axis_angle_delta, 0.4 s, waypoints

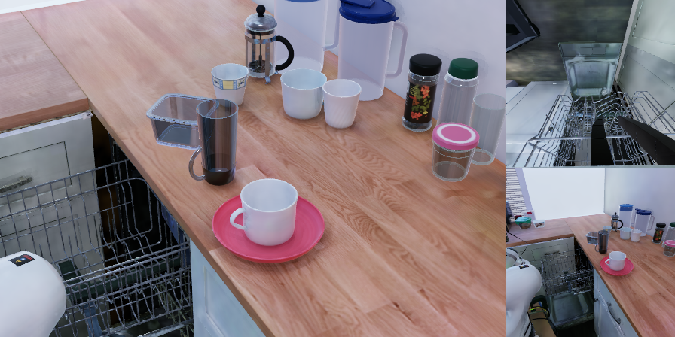R 199 531 -196, 61 -22 -76, 33 94 -1, 32. Camera -201 -610 798, 62 56 -55, 67 -74 0

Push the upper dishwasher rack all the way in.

position: 0.3 0.2 0.0; rotation: 0.22 -0.97 0.12 1.5; gripper: 3.2
